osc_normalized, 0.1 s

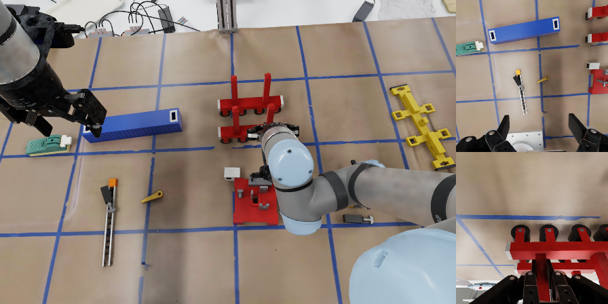R 575 -106 81, 67 2 -74, -3 100 0, 17. L 428 268 352, -7 3 -100, -6 -100 -2, 87. Camera 178 -25 797, 41 4 -91, -2 -100 -6

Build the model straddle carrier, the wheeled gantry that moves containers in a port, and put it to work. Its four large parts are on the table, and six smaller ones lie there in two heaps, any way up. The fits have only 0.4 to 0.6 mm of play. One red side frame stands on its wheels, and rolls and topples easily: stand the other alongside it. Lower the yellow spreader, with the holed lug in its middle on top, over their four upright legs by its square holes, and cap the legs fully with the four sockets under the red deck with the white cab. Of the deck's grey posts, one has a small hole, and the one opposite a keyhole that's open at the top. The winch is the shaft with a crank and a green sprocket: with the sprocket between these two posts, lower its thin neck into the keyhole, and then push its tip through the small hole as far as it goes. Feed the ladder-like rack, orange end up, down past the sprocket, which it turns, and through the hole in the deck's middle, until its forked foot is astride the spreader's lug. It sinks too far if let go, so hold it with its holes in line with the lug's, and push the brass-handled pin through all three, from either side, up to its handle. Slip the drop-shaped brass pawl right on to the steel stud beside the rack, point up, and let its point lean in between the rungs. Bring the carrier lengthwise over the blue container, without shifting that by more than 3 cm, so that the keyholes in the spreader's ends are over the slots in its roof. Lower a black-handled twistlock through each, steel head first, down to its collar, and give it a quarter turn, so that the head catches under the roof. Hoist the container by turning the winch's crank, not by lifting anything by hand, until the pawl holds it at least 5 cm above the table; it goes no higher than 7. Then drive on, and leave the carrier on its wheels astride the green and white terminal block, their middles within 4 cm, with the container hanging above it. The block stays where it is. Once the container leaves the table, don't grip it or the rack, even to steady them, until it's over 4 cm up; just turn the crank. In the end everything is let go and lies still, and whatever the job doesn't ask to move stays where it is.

[-0.003, -0.001, 0.008, -0.004, -0.006, 0.002, 0.29, 0.000, 0.000, 0.000, 0.000, 0.000, 0.000, -1.00]
